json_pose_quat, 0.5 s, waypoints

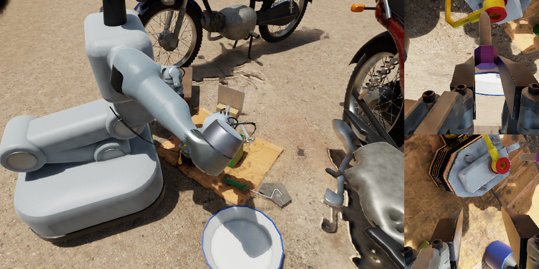R 251 -98 238, -6 55 -83, 0 84 55, 35. L 213 25 219, -4 -69 -72, 100 -3 -3, 19. Camera -20 -871 1109, 24 66 -71, 94 -35 0
{"right": {"position": [0.251, -0.098, 0.238], "rotation": [0.028, 0.008, -0.958, -0.286], "gripper": 0.035}, "left": {"position": [0.213, 0.025, 0.219], "rotation": [0.249, 0.660, 0.652, -0.279], "gripper": 0.019}}

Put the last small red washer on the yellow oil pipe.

{"right": {"position": [0.252, -0.099, 0.238], "rotation": [0.028, 0.007, -0.958, -0.287]}, "left": {"position": [0.214, 0.023, 0.217], "rotation": [0.250, 0.655, 0.656, -0.282], "gripper": 0.000}}
